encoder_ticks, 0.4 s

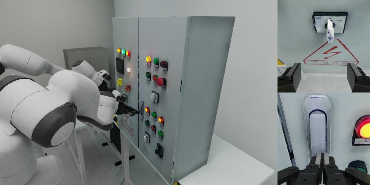R joints 97 -26 -68 -138 -117 137 68, 574 -33 336, 90 -1 -43, -1 -100 -1, 1. L joints 14 -27 -23 -150 -8 162 -49, 525 194 355, 62 4 -78, 3 -100 -2, 56. Camera 106 -818 835, 48 79 -38, 85 -52 0
3147,1747,1273,479,716,3609,2824,1,2213,1742,1789,343,1954,3896,1493,56

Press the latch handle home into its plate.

3183,1773,1234,506,708,3631,2830,0,2213,1742,1789,343,1954,3896,1493,56
